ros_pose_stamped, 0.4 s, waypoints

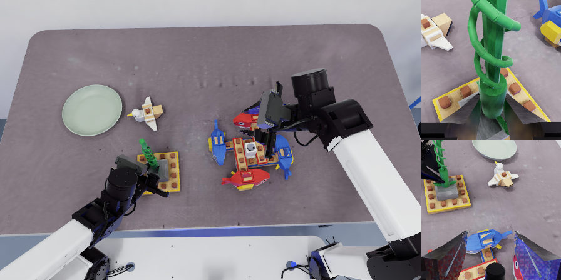R 318 -84 262, 26 72 -64, 96 -22 16, 46. L 264 160 81, 73 -33 -60, -42 -91 0, 22. Camera 2 5 866, 41 -1 -91, 0 -100 1
right_pose: {position: {x: 0.3178, y: -0.0843, z: 0.2621}, orientation: {x: -0.687, y: -0.592, z: -0.369, w: 0.204}}
right_gripper: {position: 0.0459}
left_pose: {position: {x: 0.2642, y: 0.1599, z: 0.0806}, orientation: {x: 0.873, y: -0.190, z: 0.440, w: 0.096}}
left_gripper: {position: 0.0221}

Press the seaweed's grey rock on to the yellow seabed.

right_pose: {position: {x: 0.3179, y: -0.0844, z: 0.2621}, orientation: {x: -0.688, y: -0.591, z: -0.368, w: 0.204}}
right_gripper: {position: 0.0458}
left_pose: {position: {x: 0.2645, y: 0.1598, z: 0.0804}, orientation: {x: 0.872, y: -0.189, z: 0.441, w: 0.098}}
left_gripper: {position: 0.0373}
